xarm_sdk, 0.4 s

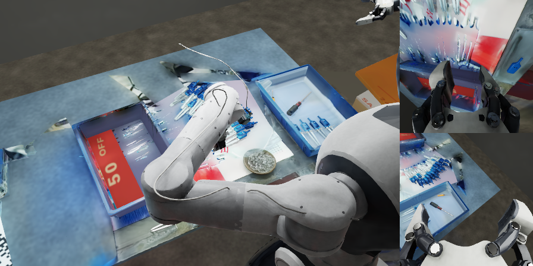R 459 -436 405, 75 54 -38, 64 -73 24, 126. L 432 161 135, 23 -6 -97, -97 5 -23, 46. Camera -115 581 1017, 53 -36 -77, -56 -83 0
right.set_servo_cartesian([459.4, -436.2, 404.8, 148.0, -63.2, 70.4])
right.set_gripper_position(850)
left.set_servo_cartesian([431.9, 160.7, 134.6, -166.7, -2.5, -93.6])
left.set_gripper_position(310)

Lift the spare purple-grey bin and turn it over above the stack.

right.set_servo_cartesian([459.3, -436.2, 404.7, 147.9, -63.3, 70.4])
left.set_servo_cartesian([423.2, 215.8, 130.8, -167.3, -0.4, -93.7])
left.set_gripper_position(311)
